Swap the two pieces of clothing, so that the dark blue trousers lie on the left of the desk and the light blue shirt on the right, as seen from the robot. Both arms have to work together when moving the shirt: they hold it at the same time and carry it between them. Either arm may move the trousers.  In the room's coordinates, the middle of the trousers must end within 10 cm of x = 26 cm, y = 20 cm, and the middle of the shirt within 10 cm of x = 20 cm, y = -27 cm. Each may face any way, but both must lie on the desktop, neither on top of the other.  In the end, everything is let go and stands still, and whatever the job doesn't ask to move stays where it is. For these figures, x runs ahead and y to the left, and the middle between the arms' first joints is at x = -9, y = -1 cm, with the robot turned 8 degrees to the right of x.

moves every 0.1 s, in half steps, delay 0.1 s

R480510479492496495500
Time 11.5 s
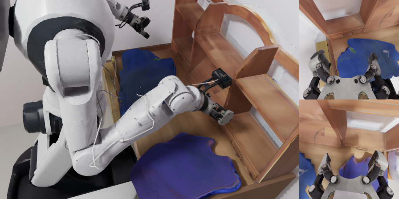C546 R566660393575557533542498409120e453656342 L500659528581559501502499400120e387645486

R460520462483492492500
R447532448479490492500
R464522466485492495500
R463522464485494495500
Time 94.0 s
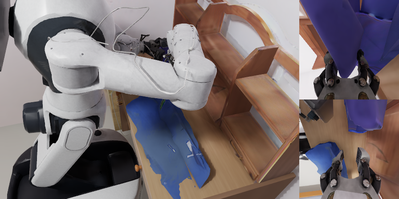C546 R529670458500591542597489523040e525595355 L525670508594522527478597494053e411624536

L442486479499502506490
L433490476
L435496475499502506490
L432506474497502507490
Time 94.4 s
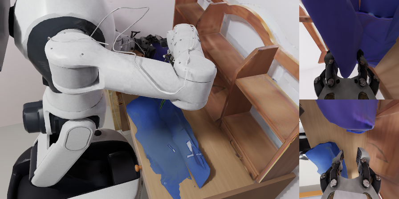C546 R529670458500591542597489523040e525595355 L514665505593523527478597494051e406618539

L426510473497504507460
L426514473497504507460
L426524473499502506460e468490494
L425536471499502506460e465498489
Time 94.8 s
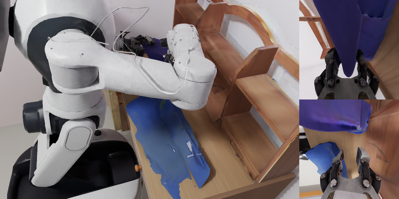C546 R529670458500591542597489523040e525595355 L502664501594523525477597494048e401613540

L428540474497502507460
L428542474498504508460
L422548473499504510460
L421550476499502510460
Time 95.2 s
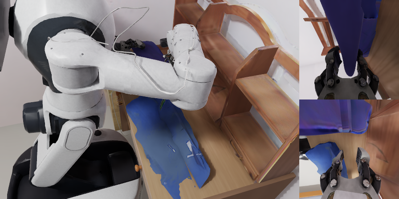C546 R529670458500591542597489523040e525595355 L490667496595522524479597493047e396613539

L422548478501502509490
L429534476
L433530476e463504478
L433534476499502503490e458506474
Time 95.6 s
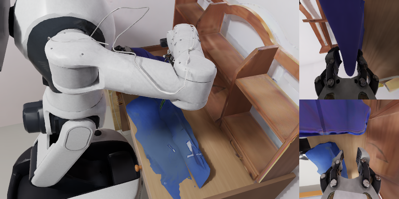C546 R529670458500591542597489523040e525595355 L476674492594525522475597494047e391613536

L431538477
L444534483499502503490
L472552489
L494566494
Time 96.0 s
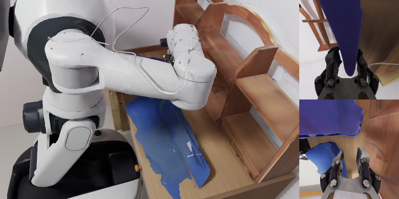C546 R529670458500591542597489523040e525595355 L465681488594526521474596494047e386615532

L501550497
L510542501
L521546503500502500490e495524477
L525544506e495524477
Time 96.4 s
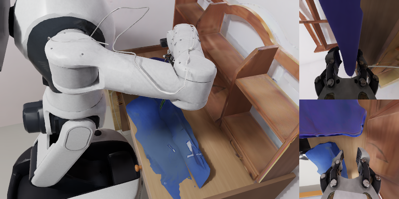C546 R529670458500591542597489523040e525595355 L466691488594526520474596494047e386621529

L520534509
L509520504501500502517
L504512502501500502517
L496510500501500502515
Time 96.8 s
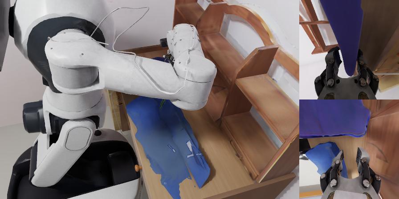C546 R529670458500591542597489523040e525595355 L470695489595526520475597494053e386624526

L497504499
hold
hold
hold
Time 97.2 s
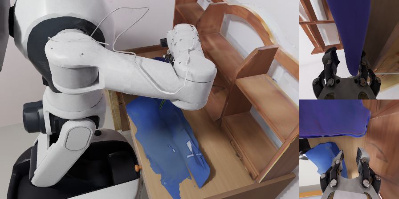C546 R529670458500591542597489523040e525595355 L470696489594526520475597494062e386624526

L471504492498502508500
L446506484498506515500
L442490487497506518500
L455472493498506515500
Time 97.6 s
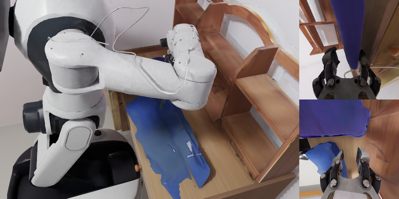C546 R529670458500591542597489523040e525595355 L464696487593532518469595494062e385620528

L483436503497506511500
L500410512498506508500
L509410511
L506426510499502503500
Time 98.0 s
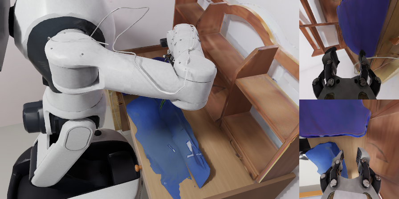C546 R529670458500591542597489523040e525595355 L461683488591539514462592494063e387609536

L503460505
L501486502
hold
hold
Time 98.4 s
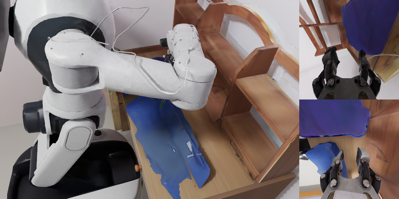C546 R529670458500591542597489523040e525595355 L461676489591539513461592494063e389602540

hold
hold
hold
hold
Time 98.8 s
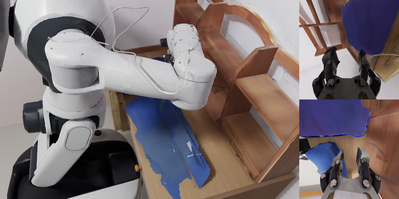C546 R529670458500591542597489523040e525595355 L461676489591539513461592494063e389602540

hold
hold
hold
hold
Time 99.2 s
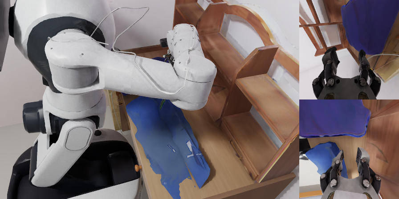C546 R529670458500591542597489523040e525595355 L461676489591540513461592494063e389602540

hold
hold
hold
hold
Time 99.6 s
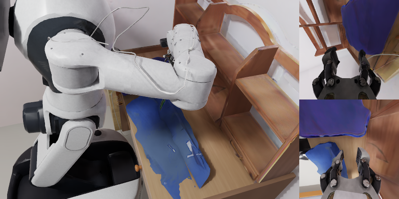C546 R529670458500591542597489523040e525595355 L461676489591540513461592494063e389602540

done
